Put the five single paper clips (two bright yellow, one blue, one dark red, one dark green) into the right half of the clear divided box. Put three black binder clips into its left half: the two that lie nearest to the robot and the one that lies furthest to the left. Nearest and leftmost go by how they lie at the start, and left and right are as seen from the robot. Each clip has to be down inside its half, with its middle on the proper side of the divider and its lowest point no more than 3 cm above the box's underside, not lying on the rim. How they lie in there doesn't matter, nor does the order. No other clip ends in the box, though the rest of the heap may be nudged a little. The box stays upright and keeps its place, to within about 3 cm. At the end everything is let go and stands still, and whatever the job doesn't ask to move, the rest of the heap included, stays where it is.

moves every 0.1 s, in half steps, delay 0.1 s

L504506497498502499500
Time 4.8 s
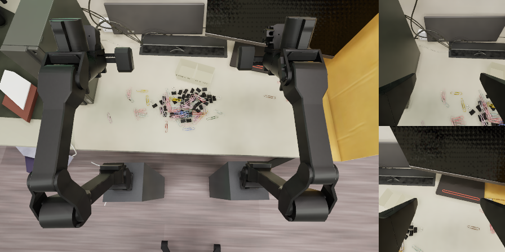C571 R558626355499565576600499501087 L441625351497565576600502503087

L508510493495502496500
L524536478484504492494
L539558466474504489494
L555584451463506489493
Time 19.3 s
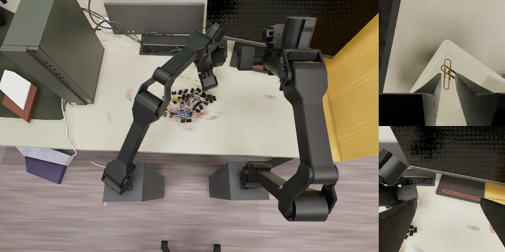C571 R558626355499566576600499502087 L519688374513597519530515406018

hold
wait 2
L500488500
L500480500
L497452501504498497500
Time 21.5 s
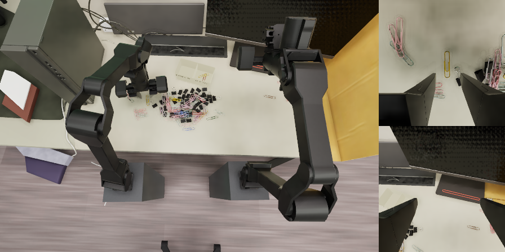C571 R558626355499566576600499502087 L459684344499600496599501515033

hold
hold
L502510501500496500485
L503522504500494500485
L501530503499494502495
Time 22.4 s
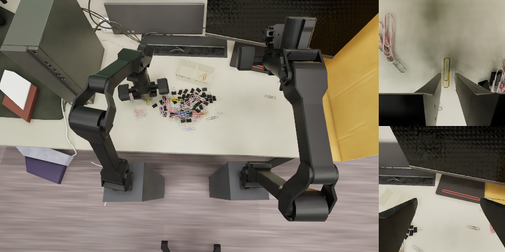C571 R558626355499566576600499502087 L460691345499600496598501520017

L500512500
L498508499500500500484
L499504497500500500484
L496502498499500502495
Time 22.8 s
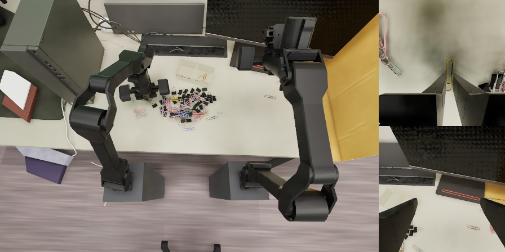C571 R558626355499566576600499502087 L460691345500600497598501519006

L497502496499500502495
L498488499500500500495
L496478498
L499462502
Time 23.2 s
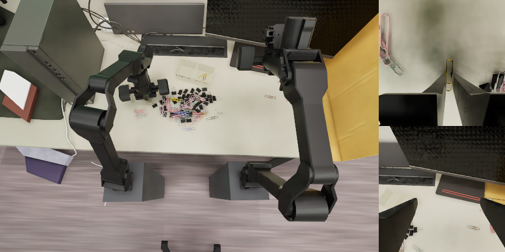C571 R558626355499566576600499502087 L460691345499600496598501519006

L502456501
L502470501
L500490500
hold
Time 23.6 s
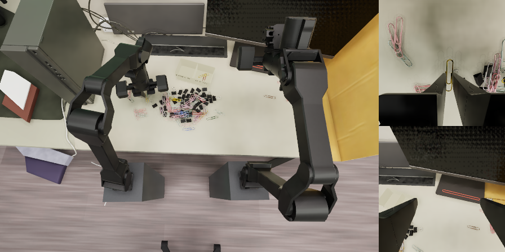C571 R558626355499566576600499502087 L459684345499600496598501519006

hold
L511488505500502500495
L522480509503504499495
L564454529510514498495
L594436544513522497495
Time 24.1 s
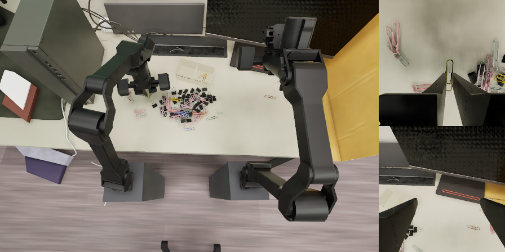C571 R558626355499566576600499502087 L463681346500600498599501516006

L623444558516530495495
L629470559516532495495
L635488562517532493495
L636496563517532493495
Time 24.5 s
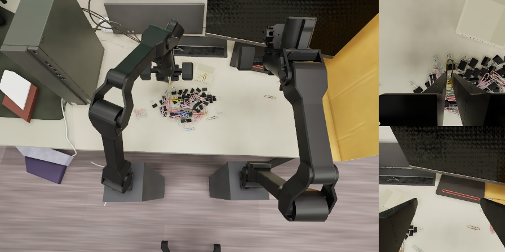C571 R558626355499566576600499502087 L487674358503600508600497497006

L632502563517530493495
L627506558517530493495
L595524542512522495495
L566540530508516497495
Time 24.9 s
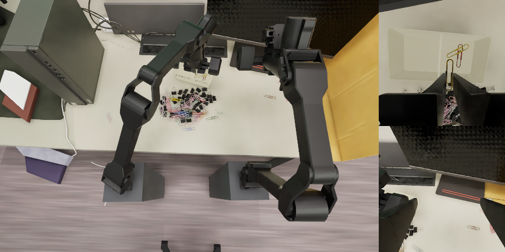C571 R558626355499566576600499502087 L514676370512598518596493473006

L528550516503506499495
L513552506
L502536501500500500514
L500518500500500500512
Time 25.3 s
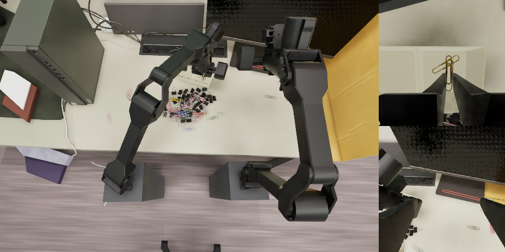C571 R558626355499566576600499502087 L518687372512598518595494471006

L501504498501502498511
L500500500501500498495
L502498501502500501505
hold
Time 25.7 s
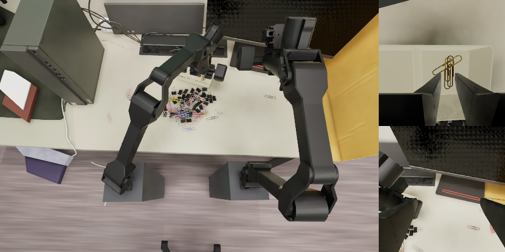C571 R558626355499566576600499502087 L518687372512597519595493470017

hold
hold
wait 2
L500490500
L500480500
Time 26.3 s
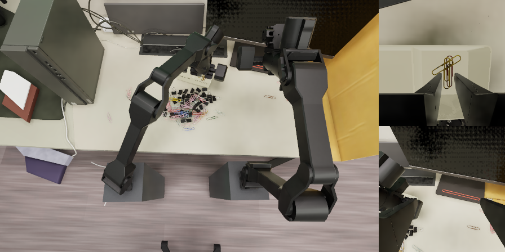C571 R558626355499566576600499502087 L518687372512597519595494470017

L500458500
L500436500
L494444477499514502500
L487462454496526507500
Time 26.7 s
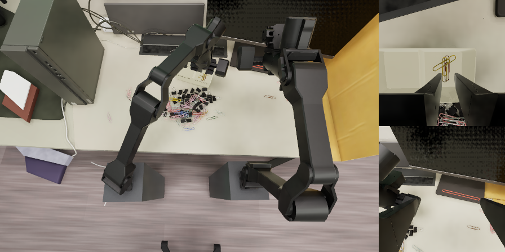C571 R558626355499566576600499502087 L517676371512598519595494468017

L475486414495548515506
L471494386496562518506
L466502370495572520507
L465504367493574519500
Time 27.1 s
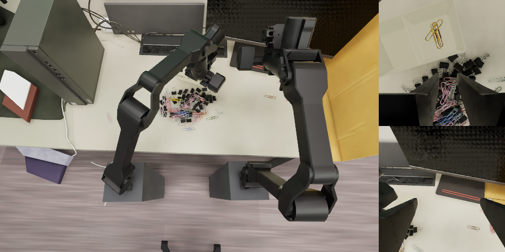C571 R558626355499566576600499502087 L513674353508599511579500439024

L463518366491576518506
L462534368489576517500
L466548379491570513506
L470552389490562511500
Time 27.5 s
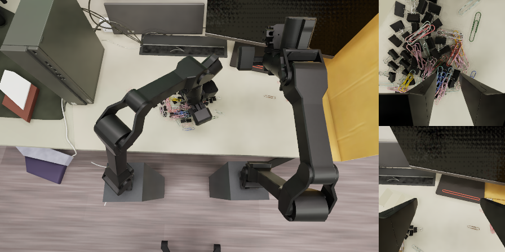C571 R558626355499566576600499502087 L504679324500600500531500405031

L480538428494540508500
L490520462496522503500
L496506489500508500500
L500502496
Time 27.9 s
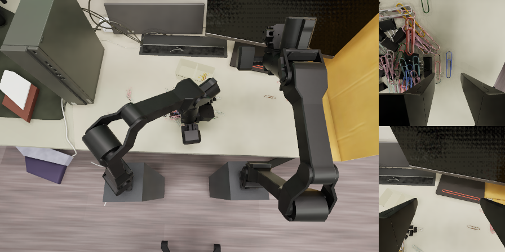C571 R558626355499566576600499502087 L501684314497600497512498401034

hold
hold
hold
L501510498500496500484
L504522497499494502484
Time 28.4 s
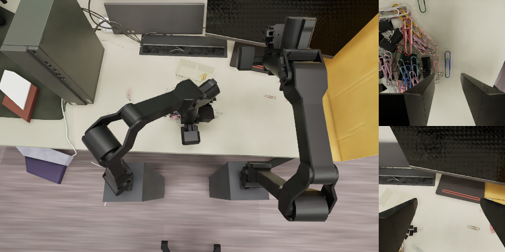C571 R558626355499566576600499502087 L501684314497600498512498401028

L506530496
L506534496500496500506
L503528499
L500520500
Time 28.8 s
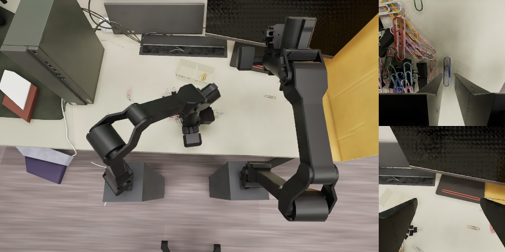C571 R558626355499566576600499502087 L502689313497600498515498401016

L500514500
L498512499
L500506500500500500483
L498504499499500502483
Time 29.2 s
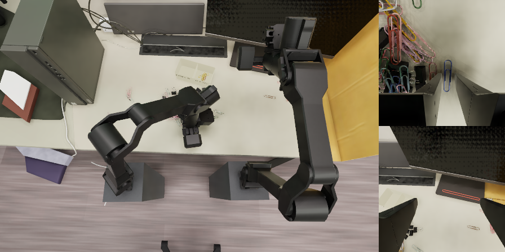C571 R558626355499566576600499502087 L502692314498600499516499401006

L499502497499500502494
L500500496499502502495
L499488497500502500495
L501478498
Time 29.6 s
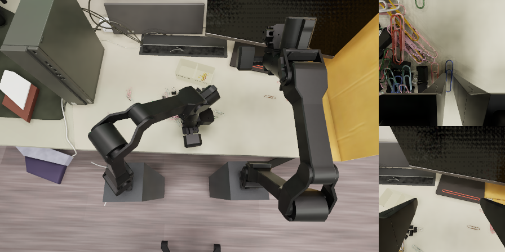C571 R558626355499566576600499502087 L502691313497600498516499401006

L502464501
L500456500
L500472500
L500490500
